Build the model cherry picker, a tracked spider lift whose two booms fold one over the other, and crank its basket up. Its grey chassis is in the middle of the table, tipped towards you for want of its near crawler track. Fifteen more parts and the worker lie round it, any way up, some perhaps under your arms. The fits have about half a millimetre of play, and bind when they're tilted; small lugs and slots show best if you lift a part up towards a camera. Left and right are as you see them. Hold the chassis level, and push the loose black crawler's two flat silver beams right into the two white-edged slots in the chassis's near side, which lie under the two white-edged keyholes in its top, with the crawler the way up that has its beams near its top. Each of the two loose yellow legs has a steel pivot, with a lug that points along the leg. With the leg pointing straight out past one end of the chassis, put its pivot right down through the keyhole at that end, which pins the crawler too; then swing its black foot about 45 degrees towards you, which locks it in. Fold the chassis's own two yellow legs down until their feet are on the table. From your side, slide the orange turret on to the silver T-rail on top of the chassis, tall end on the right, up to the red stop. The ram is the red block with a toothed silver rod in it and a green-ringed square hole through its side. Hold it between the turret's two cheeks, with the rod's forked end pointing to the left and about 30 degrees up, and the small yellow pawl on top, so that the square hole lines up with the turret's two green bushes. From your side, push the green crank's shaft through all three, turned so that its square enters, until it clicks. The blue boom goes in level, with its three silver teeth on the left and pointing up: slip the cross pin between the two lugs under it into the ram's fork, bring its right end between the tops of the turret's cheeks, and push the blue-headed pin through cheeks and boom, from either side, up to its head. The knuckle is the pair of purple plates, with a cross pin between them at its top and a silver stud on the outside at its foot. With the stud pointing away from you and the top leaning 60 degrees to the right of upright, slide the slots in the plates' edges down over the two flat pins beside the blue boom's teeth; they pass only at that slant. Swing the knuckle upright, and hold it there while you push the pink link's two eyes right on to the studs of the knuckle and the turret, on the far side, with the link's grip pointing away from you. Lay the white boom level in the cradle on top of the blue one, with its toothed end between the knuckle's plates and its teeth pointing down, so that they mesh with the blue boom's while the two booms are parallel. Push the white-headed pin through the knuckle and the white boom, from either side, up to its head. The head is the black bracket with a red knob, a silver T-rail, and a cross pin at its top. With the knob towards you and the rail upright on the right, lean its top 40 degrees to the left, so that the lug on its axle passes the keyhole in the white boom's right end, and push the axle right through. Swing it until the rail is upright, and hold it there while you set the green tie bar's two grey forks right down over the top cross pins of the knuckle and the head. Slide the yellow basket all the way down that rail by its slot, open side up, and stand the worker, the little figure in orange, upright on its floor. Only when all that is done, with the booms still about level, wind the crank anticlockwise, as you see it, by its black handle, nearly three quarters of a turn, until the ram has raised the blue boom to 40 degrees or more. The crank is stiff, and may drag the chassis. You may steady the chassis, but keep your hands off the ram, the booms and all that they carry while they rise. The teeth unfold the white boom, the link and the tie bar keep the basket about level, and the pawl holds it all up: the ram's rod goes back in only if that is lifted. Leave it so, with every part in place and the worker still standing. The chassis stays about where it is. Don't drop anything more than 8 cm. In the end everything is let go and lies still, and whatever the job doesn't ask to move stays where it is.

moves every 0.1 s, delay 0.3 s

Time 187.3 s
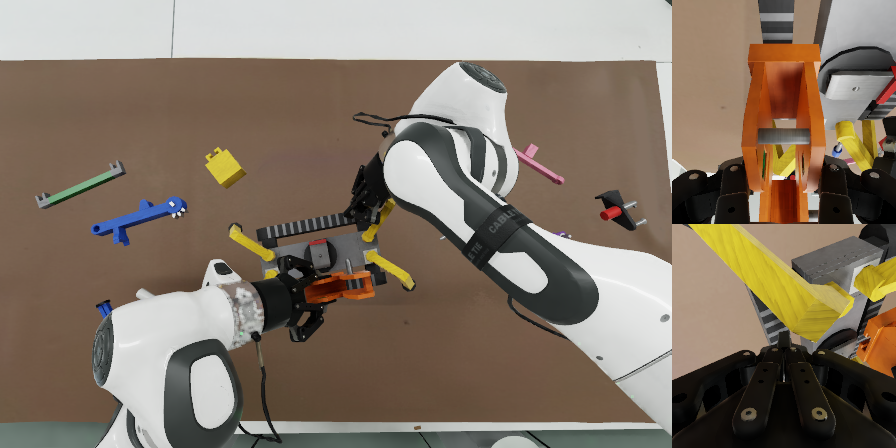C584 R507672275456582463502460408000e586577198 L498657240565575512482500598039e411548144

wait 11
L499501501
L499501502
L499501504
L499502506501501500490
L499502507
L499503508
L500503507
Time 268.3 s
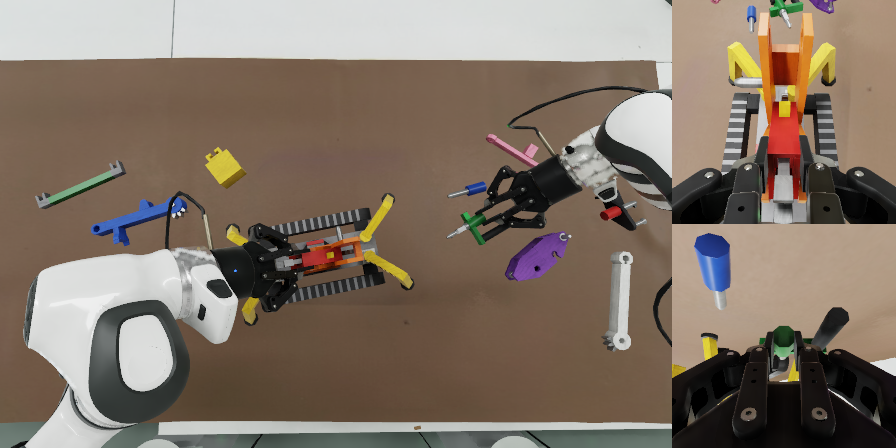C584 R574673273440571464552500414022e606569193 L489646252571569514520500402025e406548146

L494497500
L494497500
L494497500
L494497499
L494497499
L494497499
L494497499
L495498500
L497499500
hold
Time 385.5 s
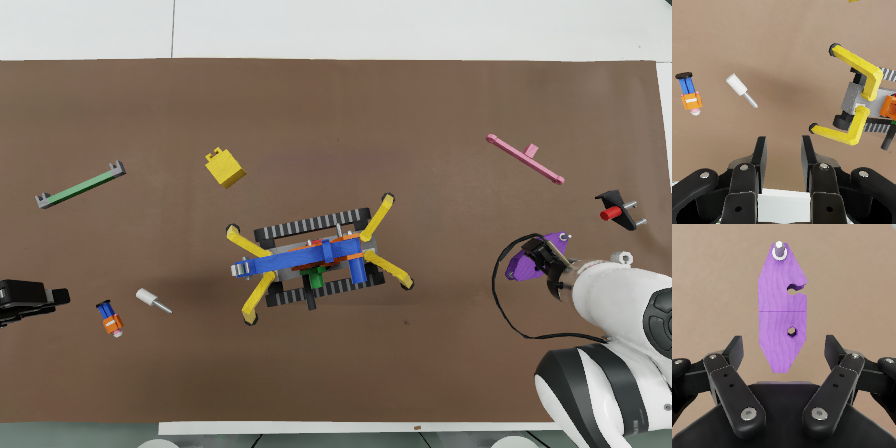C584 R602671249520596517563500422078e595545138 L403623239533594505587468539029e391549117

hold
hold
L501499498
L501499498
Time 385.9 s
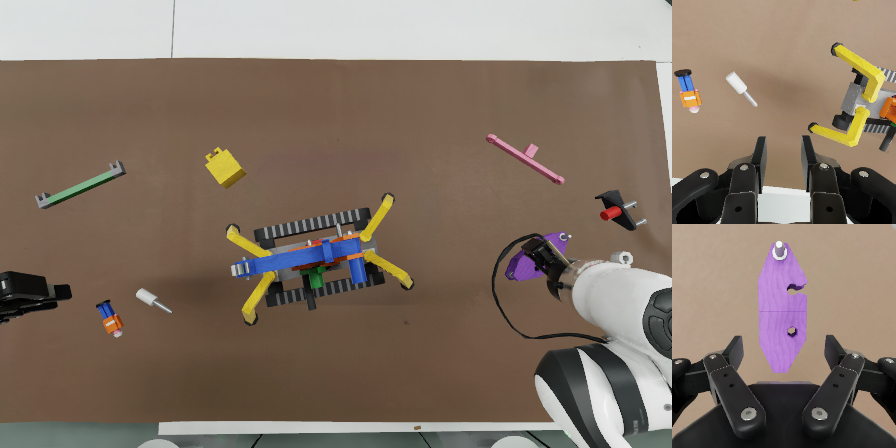C584 R602671249520596517563500422078e595545138 L403624240533594502586469541029e392548120

L501499498
L501499498
L501499498
L501499498
L501499498
L500499498
L500500498
L500500498
L500501498
L500501498
L500502498
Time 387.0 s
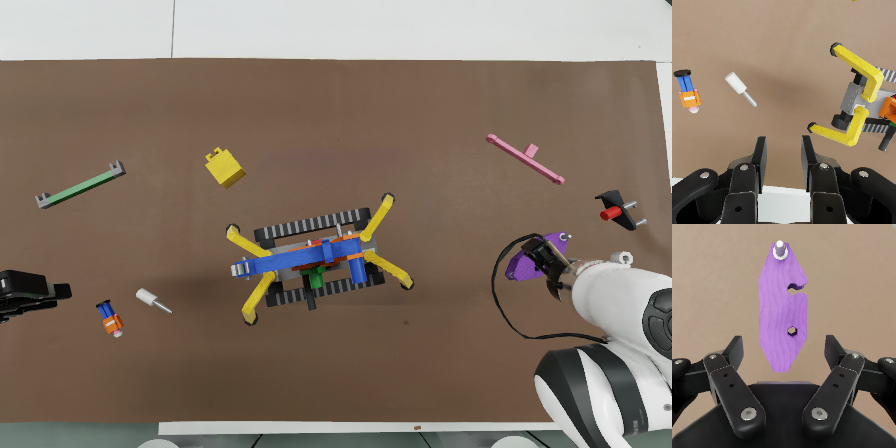C584 R602671249520596517563500422078e595545138 L403624240533594503586469540029e392548120

L500502498
L500502499
hold
hold
hold
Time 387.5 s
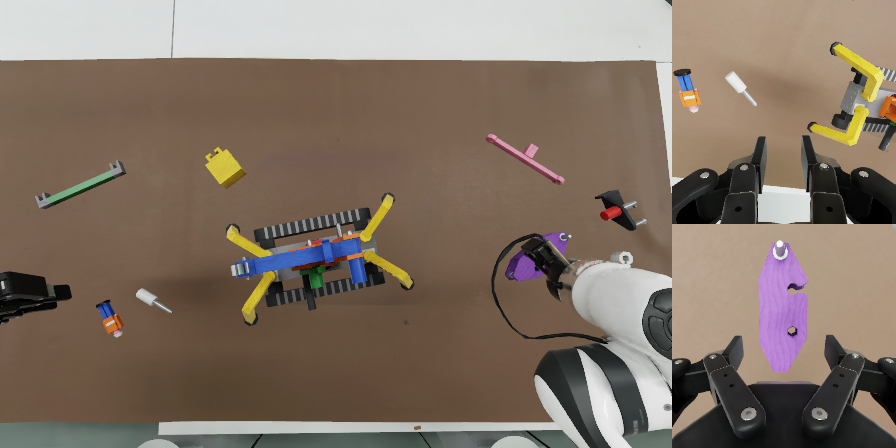C584 R602671249520596517563500422078e595545139 L403624240533594502586469541029e392548119

hold
R501508501
R503516502
R504521503
R505522504
R506519504
R506515504
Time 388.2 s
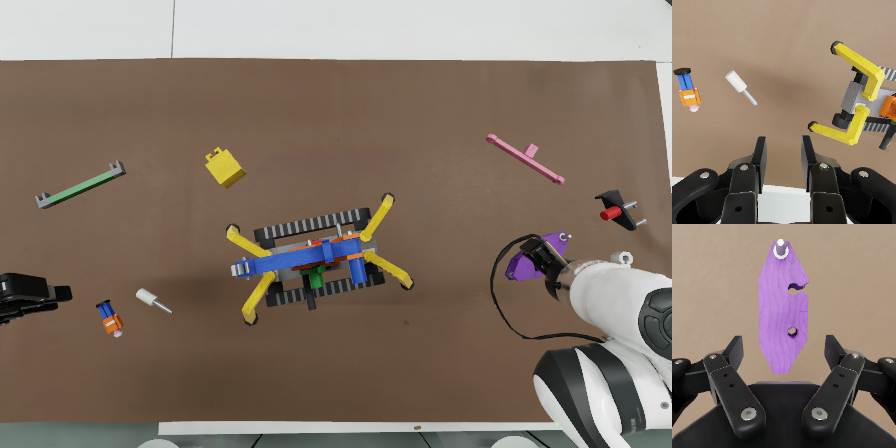C584 R602673249520596517564500423078e596545140 L403624239533594502586469541029e392548119

R506512504
R505509504
R505509504
R505509504
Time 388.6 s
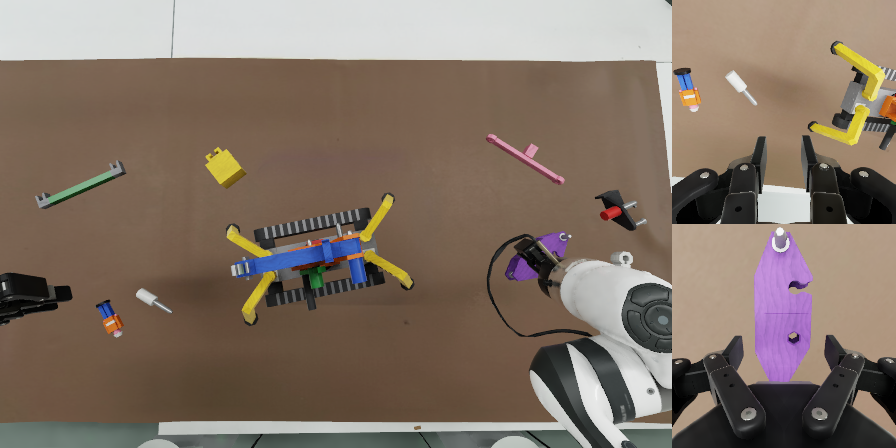C584 R602679249520597516564500423078e597546145 L403624239533594502586469541029e392548119

R504506504
R504504504
R503501504
R503500504
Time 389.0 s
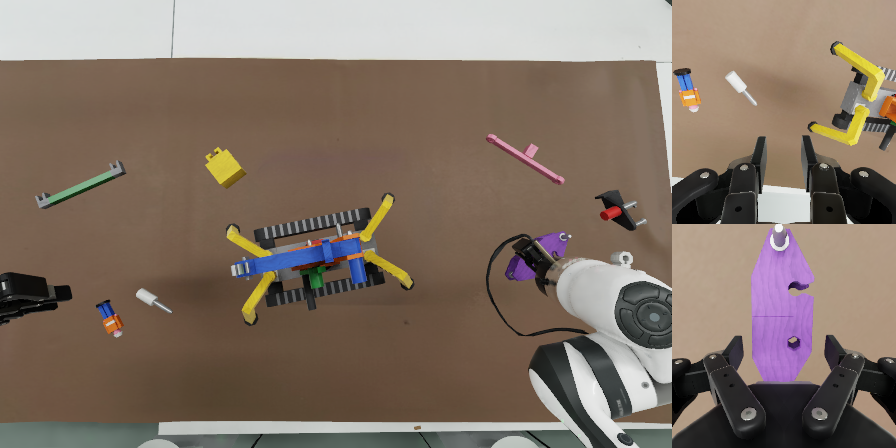C584 R603681249520597516564500423078e598546148 L403624240533594503586469541029e392548119

R503499504
R503499504
R503499503
R501499503
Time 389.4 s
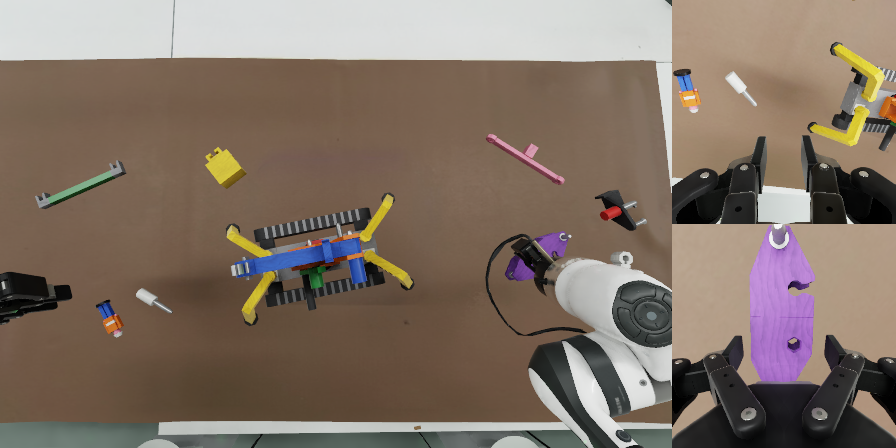C584 R603682249520597516564500423078e598546149 L403624240533594503586469541029e392548119

R500500502
R499500502
hold
hold
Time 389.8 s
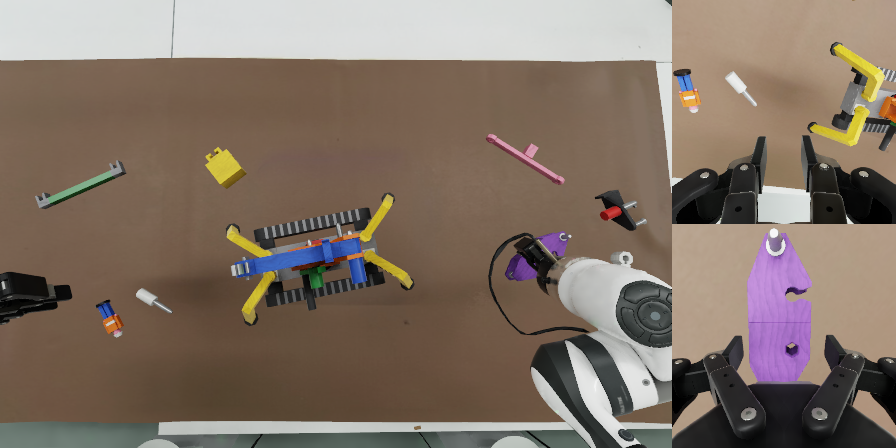C584 R604682250520596517563500422078e598546149 L403624240533594503586469541029e392548119

hold
hold
R500500500499501499460
R500500500500500499460
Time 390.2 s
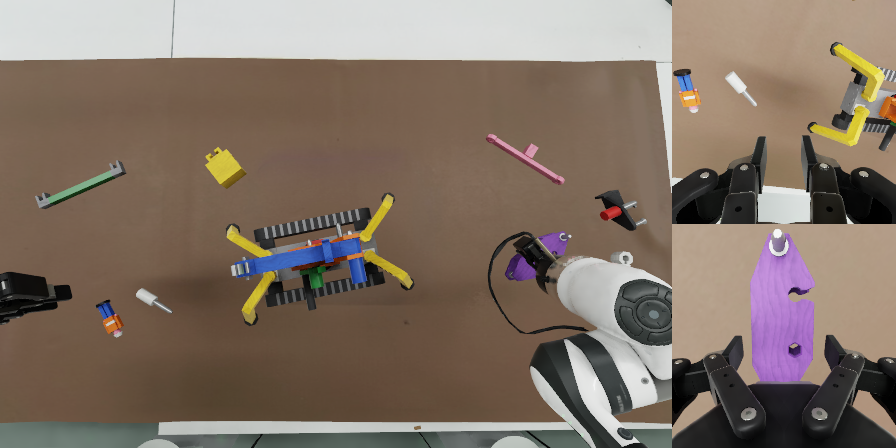C584 R604682250520596517563501422078e598546149 L403624240533594503586469541029e392548119

R500500499499500500460
R501500498499500500460
R501500498499500500460
R501500498499500500460
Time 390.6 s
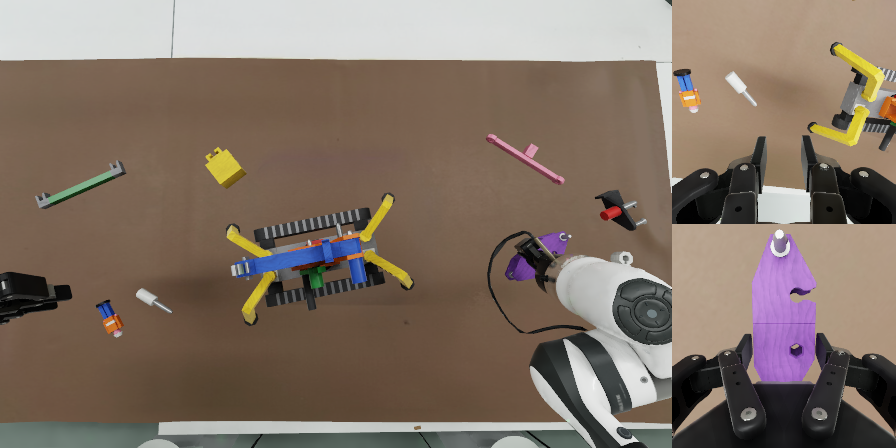C584 R604682251520596517563501422055e598546149 L403624240533594503586469541029e392548119

R501500499499500500460
R500499499
hold
hold
